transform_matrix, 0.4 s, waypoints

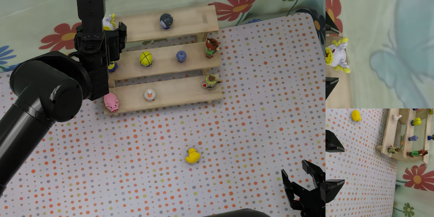R 229 -273 155, 78 20 -59, 24 -97 0, 44. L 604 92 221, 71 -12 -70, -16 -99 0, 68. Camera 155 35 1196, 24 -4 -97, -17 -99 0
right matrix: 0.569 0.245 0.785 0.229 0.143 -0.970 0.198 -0.273 0.810 0.000 -0.587 0.155; gripper: 0.044
left matrix: 0.689 -0.160 0.707 0.604 -0.109 -0.987 -0.118 0.092 0.717 0.004 -0.697 0.221; gripper: 0.068

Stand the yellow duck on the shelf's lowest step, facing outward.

right matrix: 0.710 0.250 0.658 0.258 0.189 -0.968 0.164 -0.183 0.678 0.008 -0.735 0.119; gripper: 0.051
left matrix: 0.689 -0.162 0.707 0.492 -0.108 -0.987 -0.121 0.143 0.717 0.007 -0.697 0.213
